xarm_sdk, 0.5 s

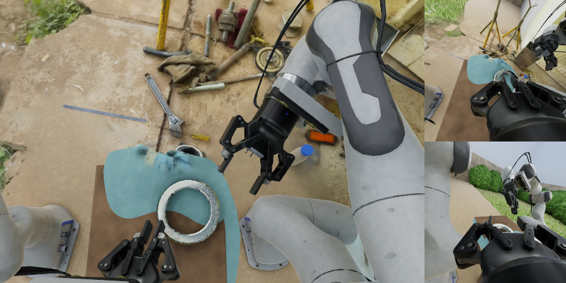R 71 -171 505, -83 54 -12, 50 82 26, 71. L -10 -21 481, 78 -23 -58, -2 -94 34, 21. Camera -7 -73 1016, 28 -10 -95, -2 -100 10
right.set_servo_cartesian([70.7, -170.9, 504.8, 113.6, -73.3, -145.9])
right.set_gripper_position(685)
left.set_servo_cartesian([-9.9, -21.1, 480.6, 149.9, -47.5, 22.0])
left.set_gripper_position(206)

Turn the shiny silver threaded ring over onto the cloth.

right.set_servo_cartesian([94.3, -185.9, 507.5, 114.3, -73.6, -146.2])
right.set_gripper_position(681)
left.set_servo_cartesian([-3.5, -32.0, 467.7, 163.9, -26.5, 23.2])
left.set_gripper_position(582)
